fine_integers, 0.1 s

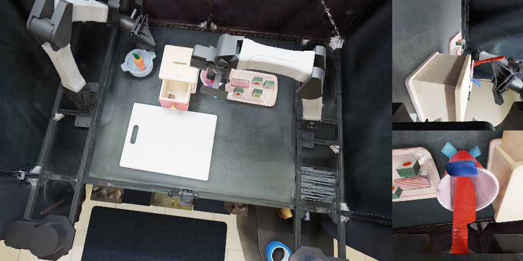R 174 -83 195, 43 -1 -90, 16 99 6, 21. L 232 198 120, -24 -94 -25, -4 -24 97, 45. Camera -294 -23 954, 23 1 -97, 9 -100 1
17393,-8260,19474,2289,26823,331,2147,23243,19762,11984,18126,-2083,-1907,4499

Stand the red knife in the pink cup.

17238,-7811,18589,1646,26659,-126,22,23253,19755,11995,18126,-2065,-1912,4493
